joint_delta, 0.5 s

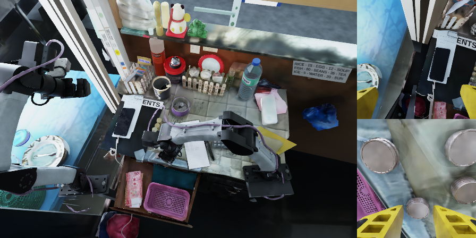R joints 76 130 98 -60 0 21, 104 12 18, -1 -2 -100, 82 -58 0, 33. L joints -15 77 99 -84 -8 -15, 272 351 328, 49 2 -87, 3 -100 0, 94. Camera -164 -21 870, 48 -1 -88, -6 -100 -2

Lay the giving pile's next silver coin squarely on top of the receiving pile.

R499502506494499499499 L500500500500500500501
